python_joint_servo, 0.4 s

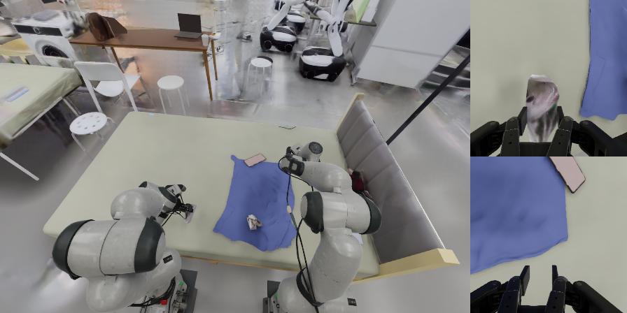R joints 0 23 -4 -113 9 158 -96, 709 -340 677, 37 2 -93, 92 -9 37, 35. L joints 36 -12 -31 -164 -60 144 60, 356 281 610, 14 -41 -90, -8 -91 40, 46. Camera -57 -1 1655, 63 4 -77, 10 -99 3
right.servo_j([0.004, 0.409, -0.064, -1.967, 0.152, 2.753, -1.672])
right.gripper.move(0.035)
left.servo_j([0.627, -0.210, -0.541, -2.859, -1.050, 2.512, 1.048])
left.gripper.move(0.046)

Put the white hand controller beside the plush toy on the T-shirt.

left.servo_j([0.512, -0.214, -0.658, -2.831, -1.124, 2.554, 0.955])
left.gripper.move(0.007)
